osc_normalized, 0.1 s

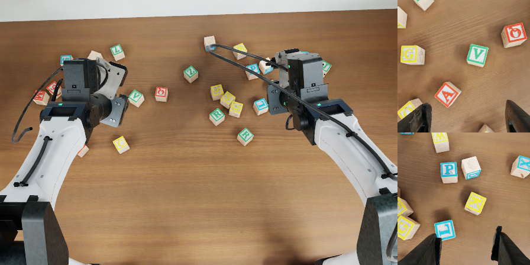R 435 -183 142, 64 7 -76, 15 -99 3, 41. L 417 215 133, 54 -9 -84, -33 -94 -11, 56. Camera 32 18 912, 36 0 -93, -3 -100 -1

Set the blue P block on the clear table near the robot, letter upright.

[0.130, 0.040, -0.068, -0.016, 0.127, 0.017, 0.19, 0.058, -0.018, -0.104, 0.000, 0.102, -0.072, -0.16]
